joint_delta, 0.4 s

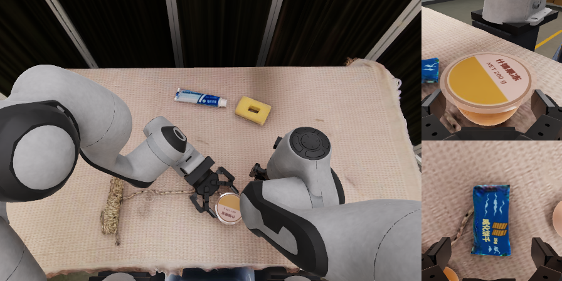R joints -1 -11 15 -170 7 157 -12, 310 -181 86, -3 -1 -100, -42 -91 2, 81. L joints 9 39 -28 -134 -48 119 114, 263 -51 29, -65 -66 -37, -72 70 0, 85. Camera 157 -12 828, 37 1 -93, 1 -100 -1

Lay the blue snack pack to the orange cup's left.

R500500500500500500500501 L528478523526544441479500
